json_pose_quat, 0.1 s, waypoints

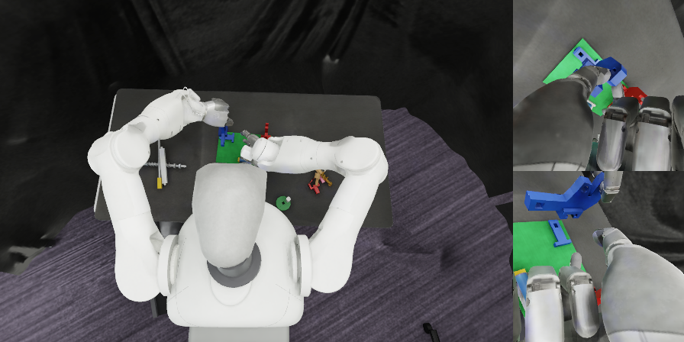R 474 -16 125, 65 70 -29, 24 17 96, 34, tips -40 -78 198, -37 -118 196, -17 -77 100, 3 -78 93, 23 -84 83. L 542 63 151, 48 -11 -87, -8 -99 8, 10, tips -40 85 193, -39 103 193, -20 75 101, 1 77 96, 18 80 85. Camera -9 -42 1240, 30 -2 -95, -2 -100 1
{"right": {"position": [0.474, -0.016, 0.125], "rotation": [0.202, 0.314, 0.739, 0.561], "gripper": 0.034, "thumb": [-0.040, -0.078, 0.198], "index": [-0.037, -0.118, 0.196], "middle": [-0.017, -0.077, 0.100], "ring": [0.003, -0.078, 0.093], "little": [0.023, -0.084, 0.083]}, "left": {"position": [0.542, 0.063, 0.151], "rotation": [0.048, 0.966, -0.028, 0.251], "gripper": 0.010, "thumb": [-0.040, 0.085, 0.193], "index": [-0.039, 0.103, 0.193], "middle": [-0.020, 0.075, 0.101], "ring": [0.001, 0.077, 0.096], "little": [0.018, 0.080, 0.085]}}

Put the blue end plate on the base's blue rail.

{"right": {"position": [0.479, -0.017, 0.113], "rotation": [0.199, 0.322, 0.738, 0.558], "gripper": 0.036, "thumb": [-0.040, -0.078, 0.197], "index": [-0.037, -0.117, 0.196]}, "left": {"position": [0.544, 0.072, 0.136], "rotation": [0.046, 0.966, -0.029, 0.251], "gripper": 0.000}}
